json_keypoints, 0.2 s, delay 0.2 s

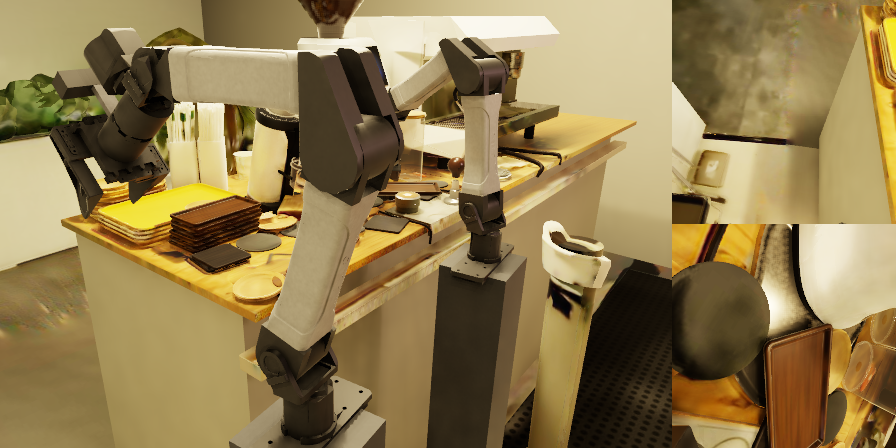R 329 -518 95, 34 -54 -77, 41 -65 64, 41. L 341 311 233, 77 0 -64, 0 -100 0, 74. Camera -338 736 481, 53 -77 -36, -82 -57 0
{"right": {"points": [288.3, -453.9, 187.0, 316.9, -498.3, 75.0, 341.8, -538.4, 114.0]}, "left": {"points": [248.8, 310.8, 309.9, 341.2, 263.7, 233.3, 341.1, 357.7, 233.0]}}

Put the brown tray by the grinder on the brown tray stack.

{"right": {"points": [303.1, -484.7, 150.1, 328.7, -520.5, 33.9, 356.5, -565.2, 71.9]}, "left": {"points": [248.8, 310.8, 309.7, 341.1, 263.7, 233.1, 341.0, 357.7, 232.8]}}
